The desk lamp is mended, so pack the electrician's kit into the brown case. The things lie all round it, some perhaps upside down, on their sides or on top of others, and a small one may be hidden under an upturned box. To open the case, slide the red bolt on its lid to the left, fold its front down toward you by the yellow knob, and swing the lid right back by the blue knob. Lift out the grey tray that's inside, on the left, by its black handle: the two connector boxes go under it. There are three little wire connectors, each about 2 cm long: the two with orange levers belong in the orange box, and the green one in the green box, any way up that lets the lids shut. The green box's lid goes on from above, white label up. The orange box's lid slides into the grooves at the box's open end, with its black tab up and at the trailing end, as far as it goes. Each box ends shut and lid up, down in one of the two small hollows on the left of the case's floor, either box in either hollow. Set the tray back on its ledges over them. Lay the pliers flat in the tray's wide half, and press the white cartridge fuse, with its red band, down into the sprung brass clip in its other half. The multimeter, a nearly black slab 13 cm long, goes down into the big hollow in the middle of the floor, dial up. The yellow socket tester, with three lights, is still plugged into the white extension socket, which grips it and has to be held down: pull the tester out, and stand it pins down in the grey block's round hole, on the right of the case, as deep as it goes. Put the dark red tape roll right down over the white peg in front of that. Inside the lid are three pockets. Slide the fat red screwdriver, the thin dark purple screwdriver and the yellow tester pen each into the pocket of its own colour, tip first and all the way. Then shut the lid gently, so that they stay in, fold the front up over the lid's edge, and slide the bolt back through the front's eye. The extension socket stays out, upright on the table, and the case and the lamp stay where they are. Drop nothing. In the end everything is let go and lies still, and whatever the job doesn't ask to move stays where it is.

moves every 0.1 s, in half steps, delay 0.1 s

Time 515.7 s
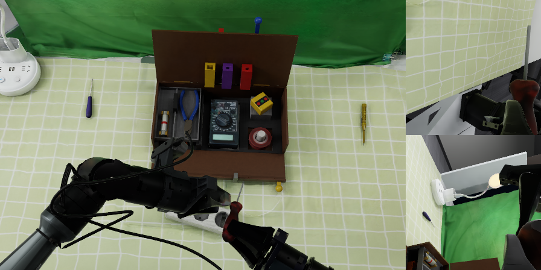C565 R511692294415500552513403521025 L510689304580560499560420504035

hold
hold
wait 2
L493504512510494505500
L485508525521488509500
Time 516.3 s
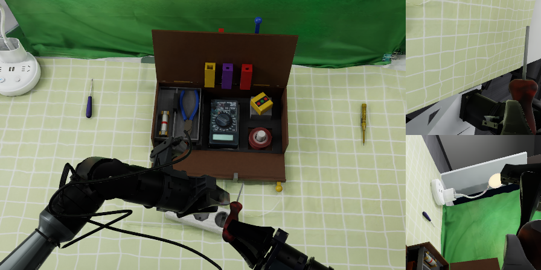C565 R511692294415500552513403521025 L509689305580560499560420503035

L478512539531480510500
L475518547535476512500
L471522550537478512500
L469524552539478514500
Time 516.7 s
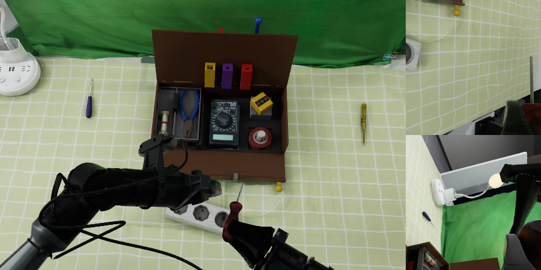C565 R511692294415500552513403521025 L505690311575564517565424496035

L469522554539480514500
L471522554541480512500
L469520556541482512500
L469520556543484512500
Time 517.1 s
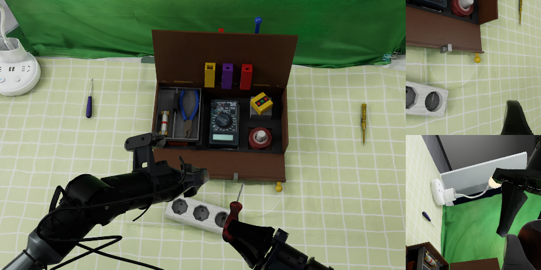C565 R511692294415500552513403521025 L499693319567563539572432487035

L467518556543488514500
L467516556545490514500
L467516558545492514500
L465516558545492514500
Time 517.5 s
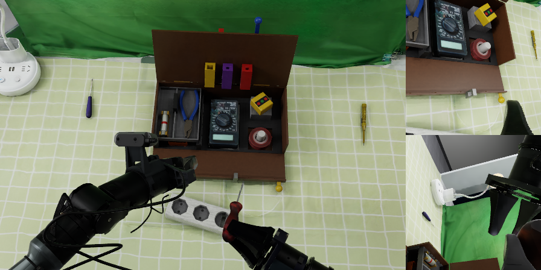C565 R511692294415500552513403521025 L493696329558556559579445475035

L462518564545494516500
L460520566545494516500
R503500526488508503490 L458522570543496518500
R509500552478516503490 L458526572543498520500
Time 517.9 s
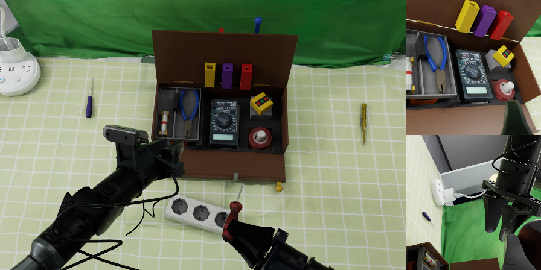C565 R511692294415500553513403521025 L486698339552546573584457468035

R512500577468524504490 L458528572541500522500
R513504591462526504490 L458528572541502522500
R510508570470520504490 L473522548529504516500
R510510564470518504490 L473522548527508515500
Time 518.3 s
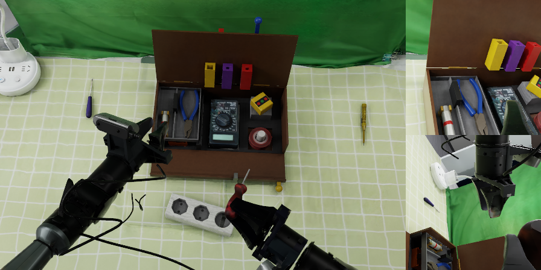C565 R513691305421506561519407533025 L478701351546534582589475461035

R510510566470520504490 L469524554527510515500
R510508566472520504490 L469526554525510513500
R510508570470522506490 L469528554523514509500
R512508575468524508490 L467526558524518505500
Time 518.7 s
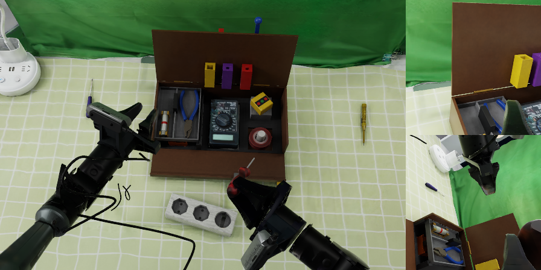C565 R514691314428513568526414543025 L471704361546526585589490455035

R512508567472520508490 L475518547520518503500
R514508573470522508490 L482510541518520501500
R513508581466526510490 L482506539516522499500
R509508562474520507490 L491506527512516497500
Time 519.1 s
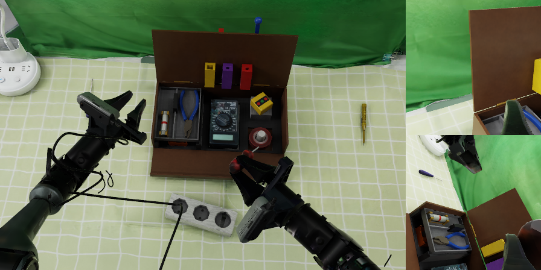C565 R516691327437521574538424553025 L465708370553518583584500446035

R512510565474522507490 L501504510506512496500
R514508575473526512490 L506502500502506494500
R514506563476520509490 L508500498500504494500
R516506567475522511490 L506502500500504494500
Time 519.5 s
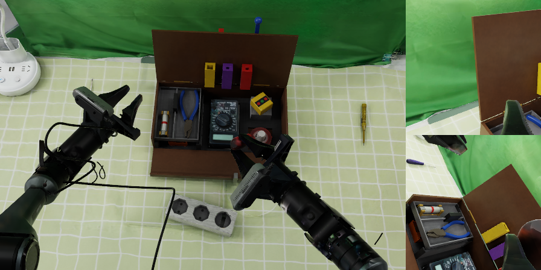C565 R517691338444527578549435558025 L464708372556516581582501443035

R516506575473526514490 L506502500
R513506561480522509490 L506502500
R514508565479524511490
R516506575477528515490
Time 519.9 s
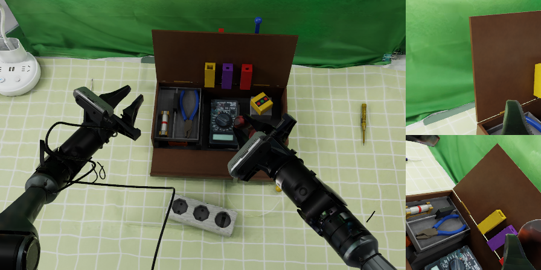C565 R519691347452533581560445558025 L465708372558515580581499442035

R513506561481522511490
R516506565481524515490
R516506573479528517490
R515506559483524513490
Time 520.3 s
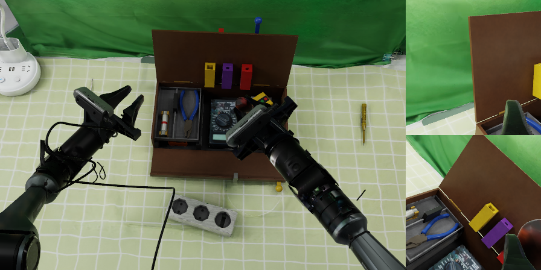C565 R520691357458537583570455555025 L465708372558514580581499442035

R518506563483526517490
R518504573483530517490
R517504559487524513490
R520504563487526515490
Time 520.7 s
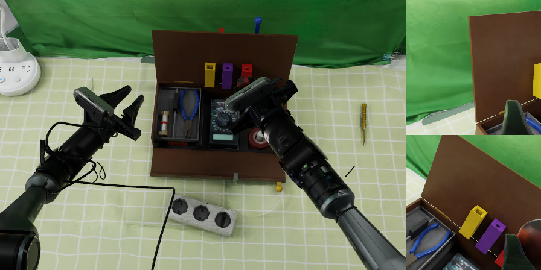C565 R521691368466541585582470548025 L465708372558514580581499442035

R520504575487530517490
R517502559489524515490
R522504563489526517490
R522502573489530521490
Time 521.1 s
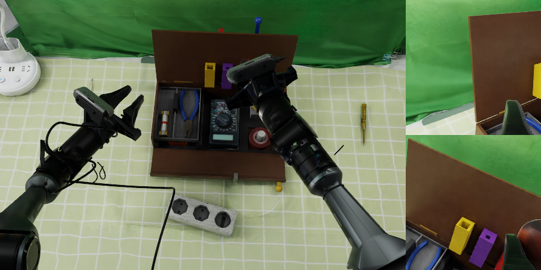C565 R523691379474544586591481537025 L465708372558514580581499442035

R519502555491524517490
R519504557491526519490
R519504561493526520490
R519502555493524520490
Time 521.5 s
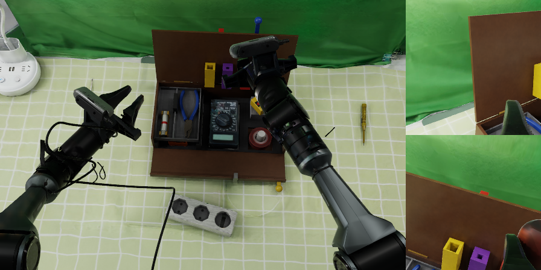C565 R524691388480544587596492526025 L465708372558514580581499442035

R519510547495518514490
R518512543497514510490
R516512539498512506490
R514510529498510504490
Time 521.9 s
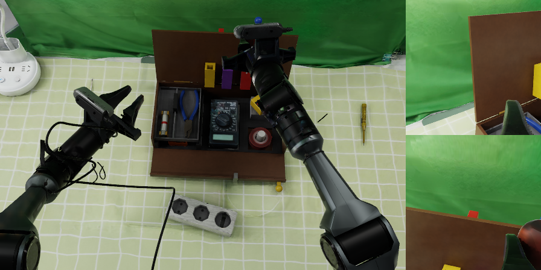C565 R525692395484544588599502517025 L465708372558514580581499442035

R513510523498508502490
R513510521
R513510519
R513512519
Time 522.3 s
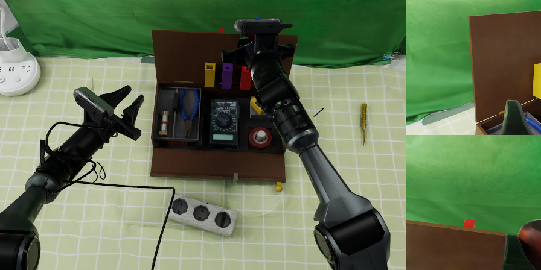C565 R525694399486544588599504514025 L465708372558514580581499442035

R511512519
R511510519
R511508513
R512504507
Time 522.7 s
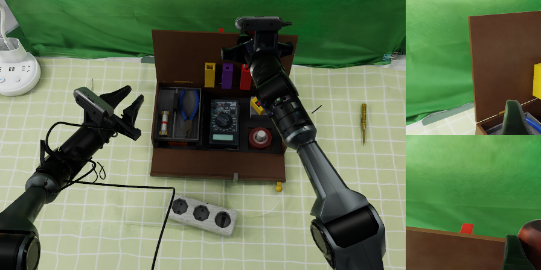C565 R525695402486544588599505513025 L465708372558514580581499442035

R512502503
R512500503
R512500503
R512500503
R510500503
R506500502
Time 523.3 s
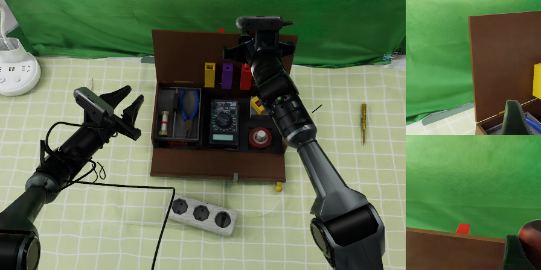C565 R526696402486545588599505513025 L465708372558514580581499442035

hold
hold
hold
R502504502504500498490
R502510504506500498490
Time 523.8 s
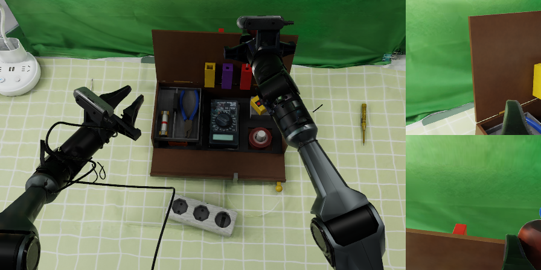C565 R527696402487545588599504512025 L465708372558514580581499442035

R502508502
hold
R496494498
R496492498
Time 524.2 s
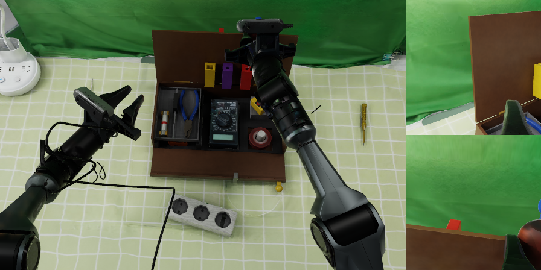C565 R527698403489544589599502512025 L465708372558514580581499442035

R498492498
R498492498
R498492498
R500494500
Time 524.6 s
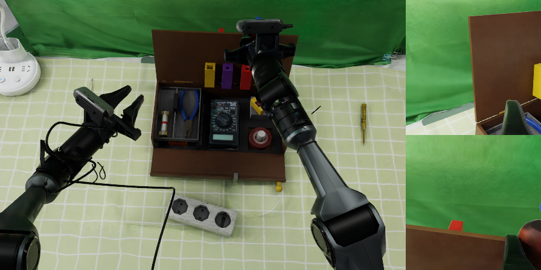C565 R527698403488543589599502512025 L465708372558514580581499442035

hold
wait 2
R500500498
R500500496500500504490
hold
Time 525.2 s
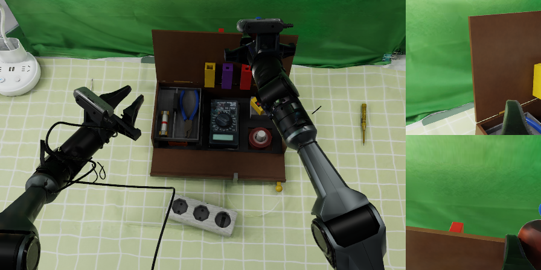C565 R527697402487543589599503513025 L465708372558514580581499442035

hold
hold
hold
R498508498
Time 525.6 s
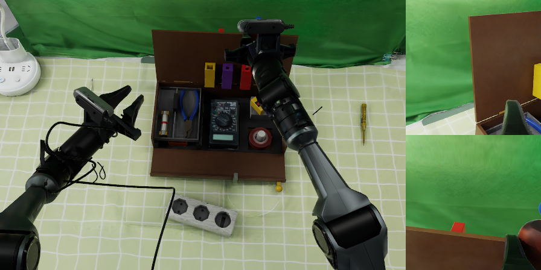C565 R527697402487543589599504513025 L465708372558514580581499442035

R498512498
R496514496
R496514496
R496514496
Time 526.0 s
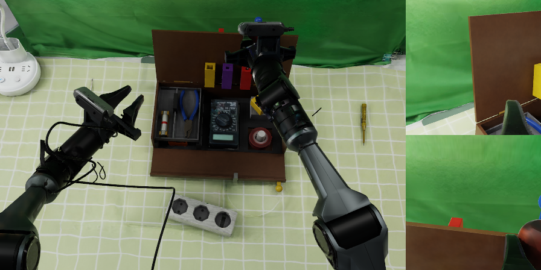C565 R527699402487543589599504512025 L465708372558514580581499442035

R494512496
R494508496
R494504496
R494502496
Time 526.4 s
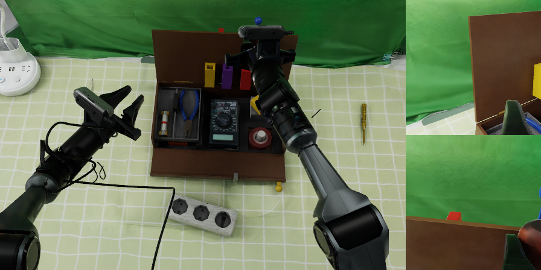C565 R527701402487543590599504512025 L465708372558514580581499442035

R494500498
R494500498
R494502498
R494500498
R494500498
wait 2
R500516498
R500530494
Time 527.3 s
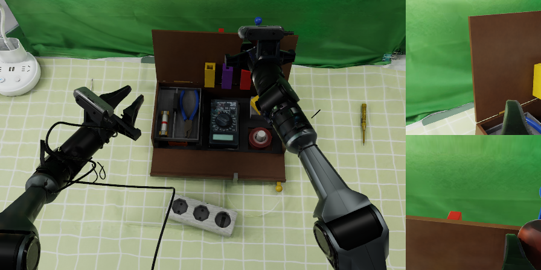C565 R527701401487542590599504512025 L465708372558514580581499442035

R500540494
R500542494
R498534494
R498530494
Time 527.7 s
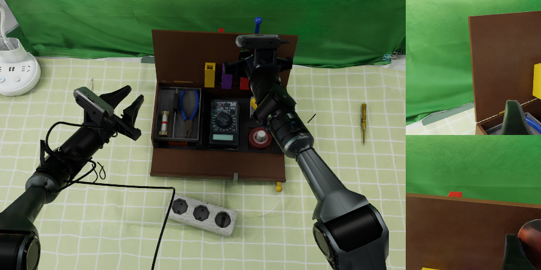C565 R527707400488543590599503512025 L465708372558514580581499442035

R500518496
R500508498
hold
hold
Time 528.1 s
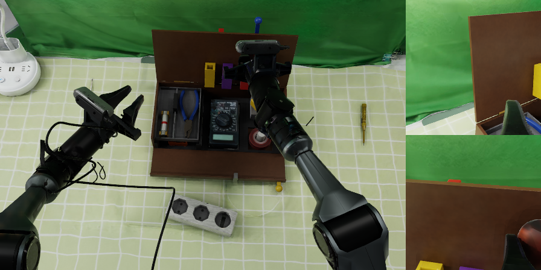C565 R527710400487542590599504512025 L465708372558514580581499442035

R500502498500500500516
R500502498500500500516
R500502498500500500510
R502506500
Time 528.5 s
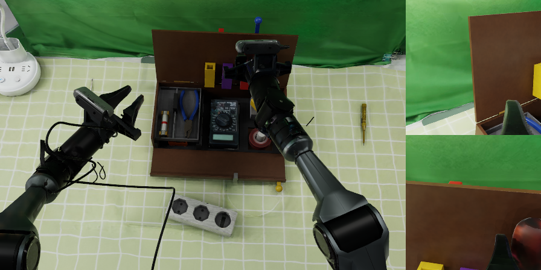C565 R527709400487541590599504512039 L465708372558514580581499442035

R502508500
R502506500
R502496494
R501486486
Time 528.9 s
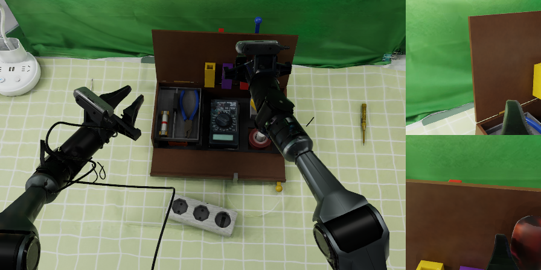C565 R527710399487542590599504512039 L465708372558514580581499442035

R505470476
R506460470
R508460469
R508464471
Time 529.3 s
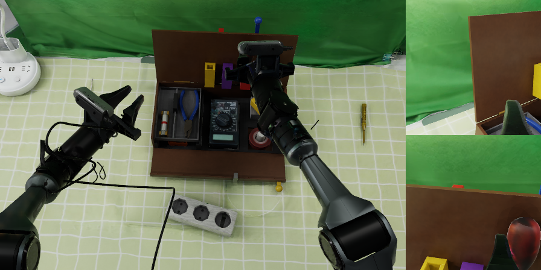C565 R527703395486541590599504513039 L465708372558514580581499442036

R509480481
R507494490
R506504496
R506506498
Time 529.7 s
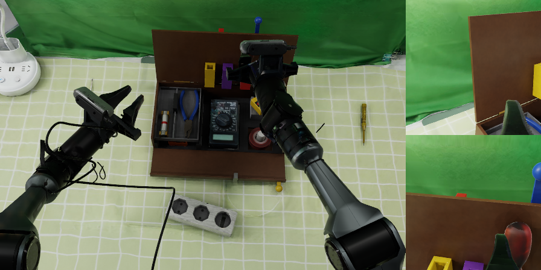C565 R528700393486541590599504513039 L465708372558514580581499442036

R506506500
R506504500
R504504500
hold
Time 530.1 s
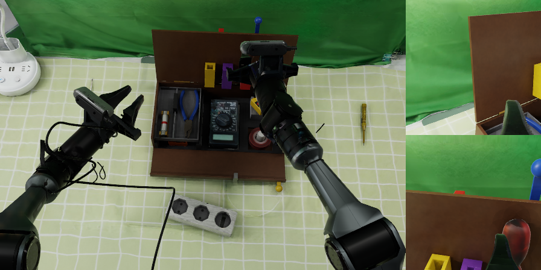C565 R528701393487542590599504512039 L465708372558514580581499442036

hold
hold
hold
R505496478500492494500 L486510507494488506500
R509492453501482490500 L473522514489478513500
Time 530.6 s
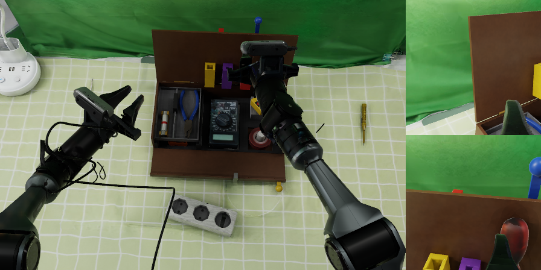C565 R529701392487542590599503513039 L464709372557515581582499442036

R508486431505472486500 L461532520483472517500
R508480421509466485500 L459534520481470517500
R510480433509470487500 L465526518485474515500
R510480431511470487500 L465524518485476515500
